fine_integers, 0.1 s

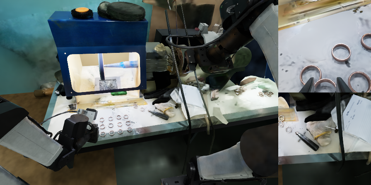R 277 -288 323, 48 2 -88, 1 -100 -1, 98. L 290 108 22, 79 -24 -56, -30 -95 -1, 22. Camera -84 -3 569, 72 -17 -68, -16 -98 8
27671,-28813,32273,-30309,-153,-7725,9820,28999,10776,2203,26335,-4073,13981,2206

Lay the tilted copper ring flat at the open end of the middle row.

27671,-28810,32276,-30303,-155,-7749,9820,28525,10973,1956,26318,-4193,13792,1150
